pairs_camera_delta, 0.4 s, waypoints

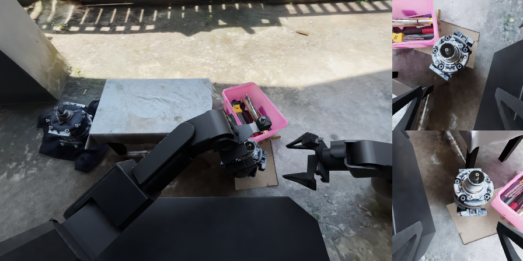R 277 91 519, -64 17 75, 35 -81 48, 99. L 118 51 501, 46 32 83, 26 84 -47, 99. Base. Camera 783, 0 -50 -87

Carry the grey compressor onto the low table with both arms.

R: position x=+0 y=-1 z=+0 rotation rx=+0.3 ry=+0.1 rz=+0.3 | L: position x=+0 y=+0 z=+0 rotation rx=+0.2 ry=+0.1 rz=-0.3 | base forward=+15 left=-12 turn_left=+0.5
